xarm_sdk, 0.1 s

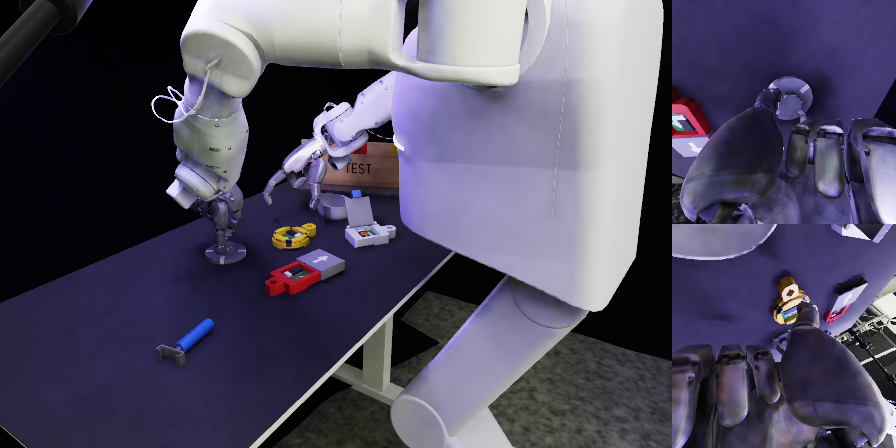R 519 -38 62, -14 31 -94, -92 -39 1, 94, tips -57 -45 199, -58 -152 199, -21 -78 99, -1 -80 94, 19 -83 88. L 540 167 38, 20 16 -97, 62 -78 0, 54, tips -37 72 202, -36 136 202, -12 79 104, 7 80 96, 27 82 87. Camera -261 777 498, 57 -72 -40, -78 -62 0
right.set_servo_cartesian([518.7, -37.9, 62.0, 179.5, 20.1, -67.2])
right.set_gripper_position(839)
right.move_thumb(-57.2, -44.7, 199.1)
right.move_index(-58.3, -152.5, 198.7)
right.move_middle(-21.1, -77.7, 99.5)
right.move_ring(-0.9, -80.1, 93.9)
right.move_little(18.9, -82.5, 87.7)
left.set_servo_cartesian([540.2, 167.4, 38.0, -179.8, -14.7, 38.5])
left.set_gripper_position(482)
left.move_thumb(-37.0, 71.6, 202.0)
left.move_index(-35.6, 136.0, 201.9)
left.move_middle(-12.2, 78.6, 103.9)
left.move_ring(7.2, 80.4, 95.7)
left.move_little(27.0, 82.5, 87.4)

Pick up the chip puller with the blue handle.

right.set_servo_cartesian([518.6, -37.8, 61.8, 179.5, 20.1, -67.2])
right.set_gripper_position(850)
right.move_thumb(-57.1, -44.9, 199.2)
right.move_index(-58.0, -151.8, 198.8)
left.set_servo_cartesian([540.4, 168.7, 56.1, -179.7, -14.7, 38.7])
left.set_gripper_position(504)
left.move_thumb(-36.7, 72.2, 201.9)
left.move_index(-35.3, 135.2, 201.9)
